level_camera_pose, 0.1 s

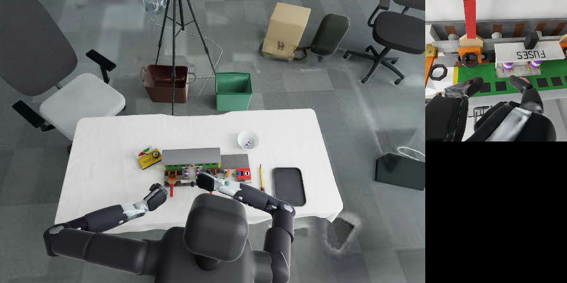R -21 1076 368, -15 73 67, -99 -10 -11, 35, tips 17 13 127, 21 77 147, 6 39 86, -11 34 83, -29 33 81. L -222 1062 308, -5 61 79, 95 -22 23, 0, tips -35 23 127, -30 58 142, -11 34 85, 6 36 82, 22 39 80. Camera 1197, 1 89 46, 100 -2 0
R495769342485573567401490489035t500500500i500500500m500500500r500500500l500500500 L445766327495561579595478523000t500500500i500500500m500500500r500500500l500500500

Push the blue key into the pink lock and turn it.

R502771337477566572403482485046t500499500i500501500 L447767328497563578591470528000t500499500i500499500
